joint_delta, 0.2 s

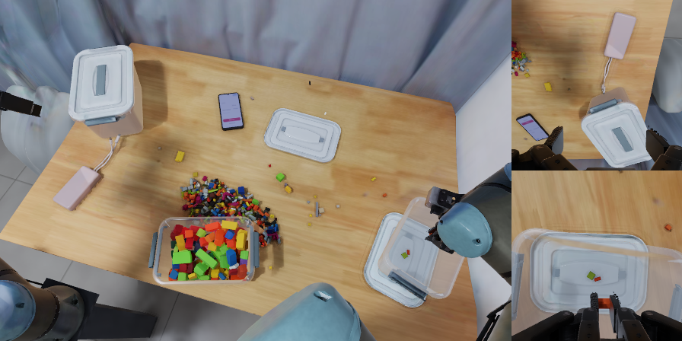R joints 49 -92 115 -113 -91 62, 423 -541 164, 0 0 -100, 98 -21 0, 15. L joints 73 -125 113 -102 -82 -15, 375 413 399, 44 1 -90, -1 100 1, 88. Camera 100 -175 897, 46 13 -88, 27 -96 0

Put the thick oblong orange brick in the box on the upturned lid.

R491549538413499490486
